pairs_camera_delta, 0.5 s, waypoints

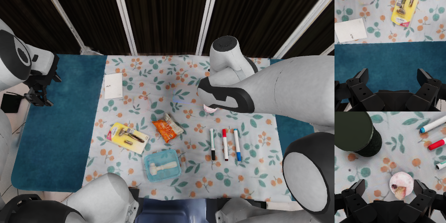R 237 -74 855, 22 38 90, -44 86 -26, 85. L -389 -67 661, 2 39 92, -8 92 -38, 85. Camera 890, -2 -35 -94

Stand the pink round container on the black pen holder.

R: position x=-28 y=+29 z=+30 rotation rx=+2.7 ry=-9.5 rz=+7.9 | L: position x=+0 y=+0 z=+0 grip=+1
